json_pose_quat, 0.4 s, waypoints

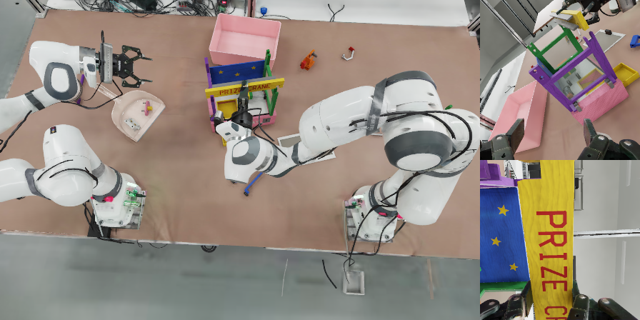R 339 16 301, 100 -4 0, 0 0 100, 42. L 399 371 291, 22 -87 -44, -83 8 -55, 68. Camera -207 10 1090, 32 1 -95, 5 -100 1
{"right": {"position": [0.339, 0.016, 0.301], "rotation": [0.509, 0.509, 0.489, 0.493], "gripper": 0.042}, "left": {"position": [0.399, 0.371, 0.291], "rotation": [0.171, 0.461, -0.713, 0.499], "gripper": 0.068}}

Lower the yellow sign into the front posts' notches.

{"right": {"position": [0.340, 0.016, 0.292], "rotation": [0.511, 0.511, 0.490, 0.487], "gripper": 0.002}, "left": {"gripper": 0.069}}
